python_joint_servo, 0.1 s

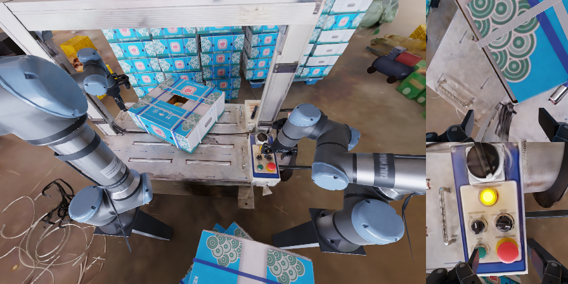R joints -24 -73 -138 -55 85 69, 280 -238 121, 10 2 -99, -7 -100 -3, 75. L joints -64 -95 -109 -54 92 80, 548 597 193, 16 11 -98, -80 -57 -19, 87. Camera -115 3 757, 59 7 -80, 7 -100 -4
right.servo_j([-0.425, -1.281, -2.405, -0.961, 1.487, 1.205])
right.gripper.move(0.075)
left.servo_j([-1.126, -1.666, -1.903, -0.948, 1.607, 1.388])
left.gripper.move(0.087)

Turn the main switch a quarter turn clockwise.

right.servo_j([-0.495, -1.351, -2.410, -0.800, 1.487, 0.906])
left.gripper.move(0.088)
